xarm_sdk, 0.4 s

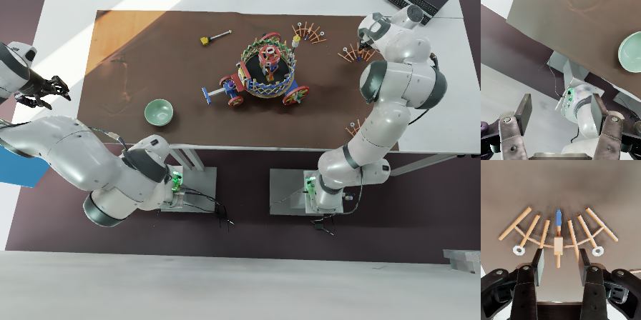R 664 -591 79, 33 4 -94, -12 99 0, 42. L 168 651 368, 1 -1 -100, 51 -86 1, 66. Camera -219 11 1142, 25 1 -97, 3 -100 0
right.set_servo_cartesian([663.9, -591.2, 78.7, -179.9, 19.2, -173.1])
right.set_gripper_position(398)
left.set_servo_cartesian([168.3, 650.8, 367.5, 179.3, -0.3, 30.5])
left.set_gripper_position(631)

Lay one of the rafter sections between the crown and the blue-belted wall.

right.set_servo_cartesian([671.8, -594.0, 74.0, -179.4, 19.7, -174.4])
right.set_gripper_position(395)
left.set_servo_cartesian([168.3, 650.7, 367.6, 179.3, -0.3, 30.4])
left.set_gripper_position(633)
